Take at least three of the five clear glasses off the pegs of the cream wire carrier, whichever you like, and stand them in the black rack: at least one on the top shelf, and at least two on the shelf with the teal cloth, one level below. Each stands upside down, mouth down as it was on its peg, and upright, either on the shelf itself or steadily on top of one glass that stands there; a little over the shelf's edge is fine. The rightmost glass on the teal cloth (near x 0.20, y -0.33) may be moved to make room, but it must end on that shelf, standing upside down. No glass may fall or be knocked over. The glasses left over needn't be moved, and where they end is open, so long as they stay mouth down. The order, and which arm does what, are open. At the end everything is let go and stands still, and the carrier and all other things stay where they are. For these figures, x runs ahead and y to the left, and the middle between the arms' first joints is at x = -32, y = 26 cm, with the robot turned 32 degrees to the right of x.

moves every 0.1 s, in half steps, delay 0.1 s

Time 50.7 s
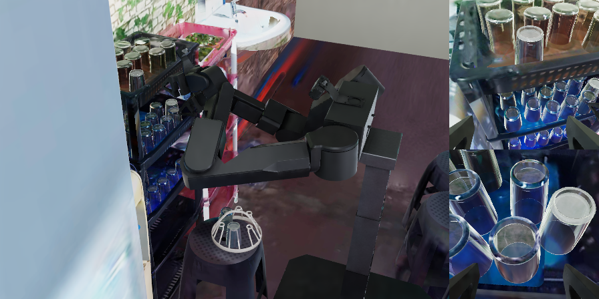C534 R460763707421556527533501595066e570769688 L458694629428538559563499577071e484705534

R558456477506500517500
R557450475507500519500
R551450472507500521500
R544454478507504521500
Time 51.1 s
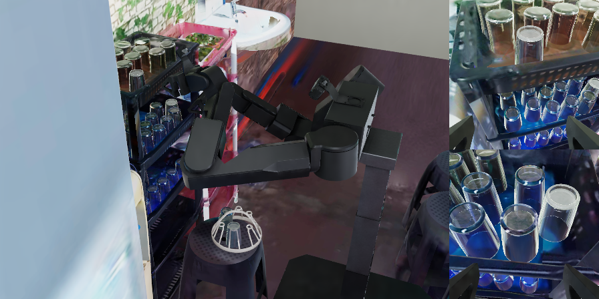C534 R471757703417547529533501594066e578774687 L458694629428538559563499577071e484705534

R526468483506504517500
R512478484506502515500
R504486491503502510500
R501492489
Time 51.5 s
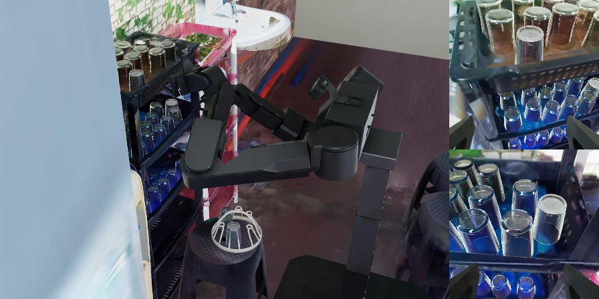C534 R475754702414539533536500593066e582777686 L458694629428538559563499577071e484705534

R500492492
R498492492
R497492490
R498492492
R498494492
R498496494
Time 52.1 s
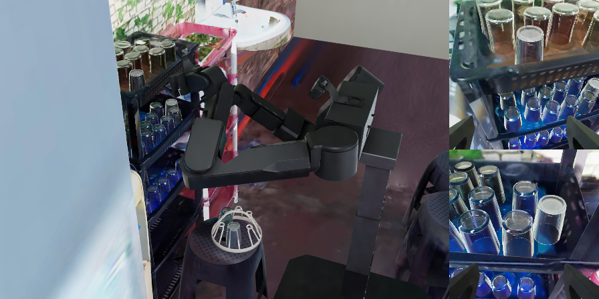C534 R475753701414538533536500593066e582778685 L458694629428538559563499577071e484705534

hold
hold
hold
hold
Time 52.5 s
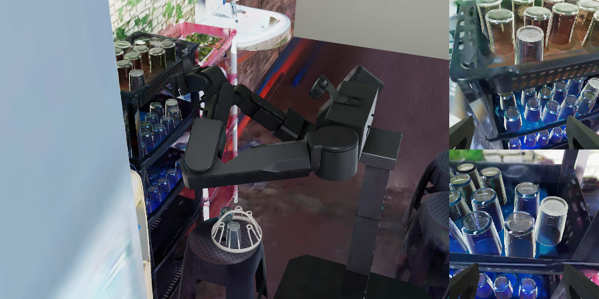C534 R475753701414538533536500593066e582778685 L458694629428538559563499577071e484705534

hold
hold
hold
hold
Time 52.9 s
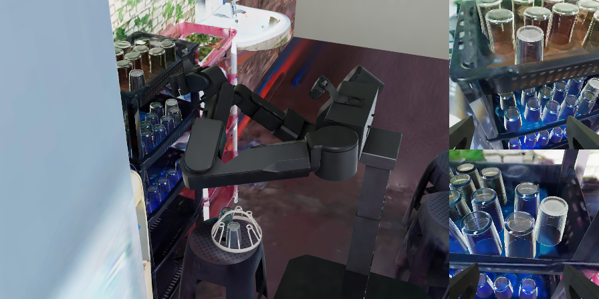C534 R475753701414538533536500593066e582778685 L458694629428538559563499577071e484705534

hold
hold
hold
hold
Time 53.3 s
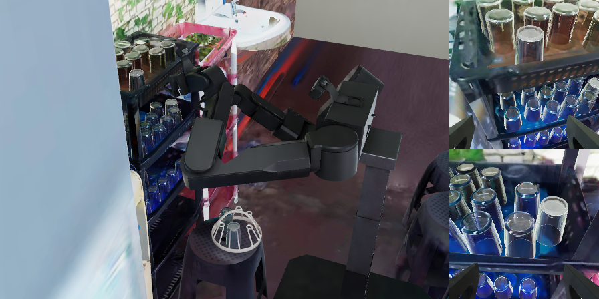C534 R475753701414538533536500593066e582778685 L458694629428538559563499577071e484705534

done
